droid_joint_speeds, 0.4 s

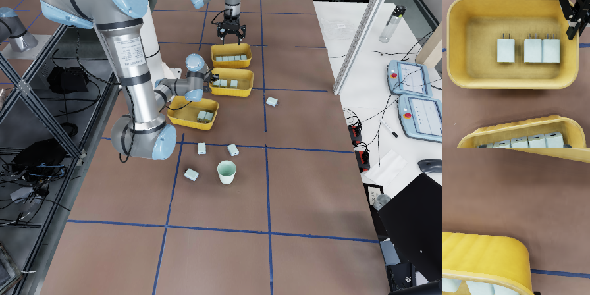R joints 16 -67 95 -40 98 175, 303 -22 56, 12 56 -82, -99 5 -11, 8. L joints -34 -128 -108 -75 -113 27, 411 131 184, 0 0 -100, -100 5 0, 78. Camera 440 -1126 1017, -4 57 -82, 100 6 -1

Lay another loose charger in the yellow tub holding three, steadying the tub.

[0.00, 0.00, 0.00, 0.00, 0.00, 0.00, 1.00, -0.05, 0.24, 0.01, -0.24, -0.03, 0.15, 0.12]
